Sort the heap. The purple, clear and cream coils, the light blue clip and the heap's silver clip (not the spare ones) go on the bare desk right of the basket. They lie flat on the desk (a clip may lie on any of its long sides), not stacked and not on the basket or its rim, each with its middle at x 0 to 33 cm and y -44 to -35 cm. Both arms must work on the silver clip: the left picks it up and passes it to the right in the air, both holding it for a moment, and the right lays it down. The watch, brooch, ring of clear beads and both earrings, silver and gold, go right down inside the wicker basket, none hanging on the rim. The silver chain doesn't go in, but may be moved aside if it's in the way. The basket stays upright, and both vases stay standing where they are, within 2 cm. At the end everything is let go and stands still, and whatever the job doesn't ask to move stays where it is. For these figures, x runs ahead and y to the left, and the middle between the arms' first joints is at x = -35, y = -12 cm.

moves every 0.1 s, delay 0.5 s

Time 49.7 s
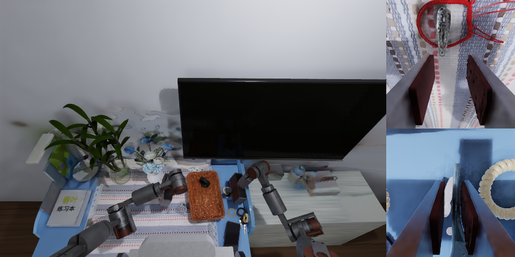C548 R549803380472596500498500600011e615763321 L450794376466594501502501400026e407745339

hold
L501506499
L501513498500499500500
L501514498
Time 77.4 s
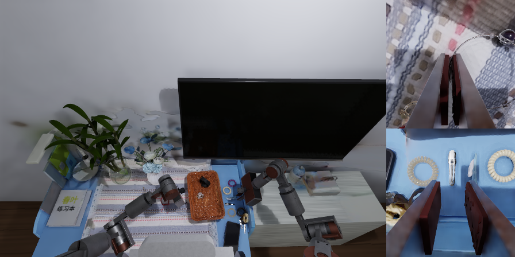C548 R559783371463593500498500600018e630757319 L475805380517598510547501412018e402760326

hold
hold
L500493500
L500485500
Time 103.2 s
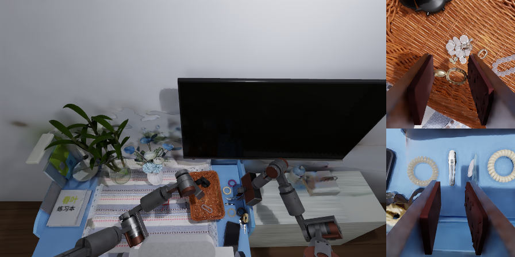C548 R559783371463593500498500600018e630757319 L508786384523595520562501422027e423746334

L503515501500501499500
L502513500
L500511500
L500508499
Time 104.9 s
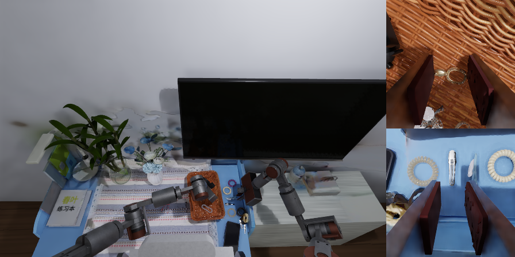C548 R559783371463593500498500600018e630757319 L521801386526595520559500420027e427738338

hold
hold
hold
hold
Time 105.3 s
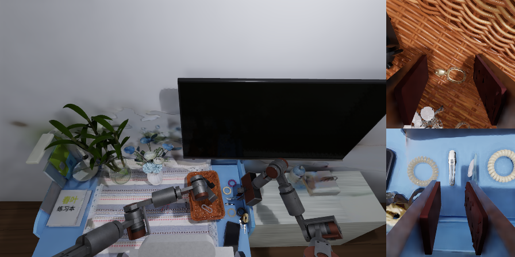C548 R559783371463593500498500600018e630757319 L521801386526595520559500420037e427738338

L500492500
L500484500
L499474499
L498465499
L496458499
L494454498
L490466496
L487479494
L486493494e494512495
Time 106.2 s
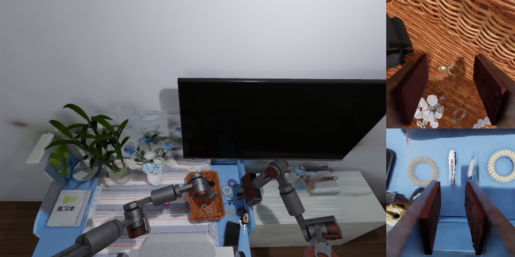C548 R559783371463593500498500600018e630757319 L521791386526595520559501419037e427735340

L488503495e495518491
L494504496
L498501499
hold
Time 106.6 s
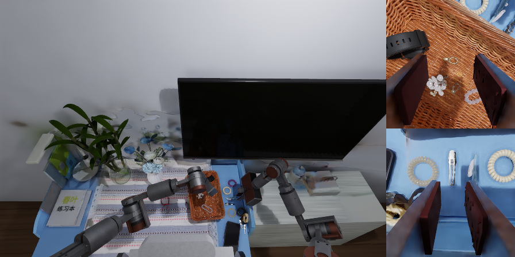C548 R559783371463593500498500600018e630757319 L518776384527594520559501419037e426731342

hold
hold
hold
hold
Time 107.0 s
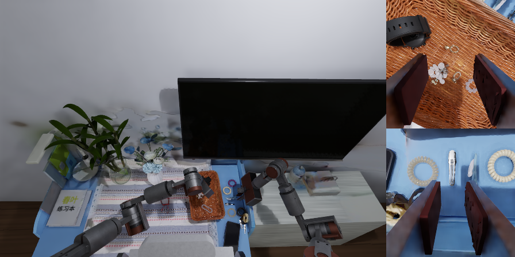C548 R559783371463593500498500600018e630757319 L514776382526594520559500419037e424735341

hold
hold
hold
hold
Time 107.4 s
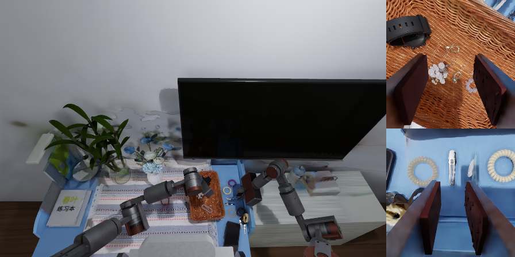C548 R559783371463593500498500600018e630757319 L514776382526594520559500419037e423735341

hold
hold
hold
hold
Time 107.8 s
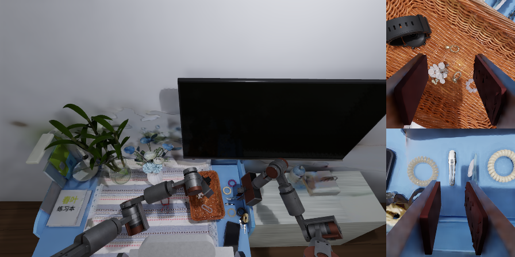C548 R559783371463593500498500600018e630757319 L514776382526594520559500419037e423735341

done
